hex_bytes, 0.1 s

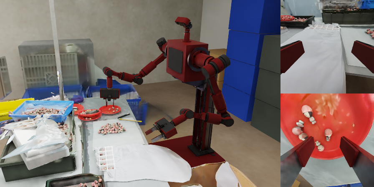R -258 821 1962, -2 100 3, -100 -2 3, 51. L 64 773 1348, -87 37 -33, -35 2 94, 92. Camera 868, 0 34 94, 100 0 0

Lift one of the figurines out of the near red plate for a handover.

7EE81384282C829822B50800800800800800800013
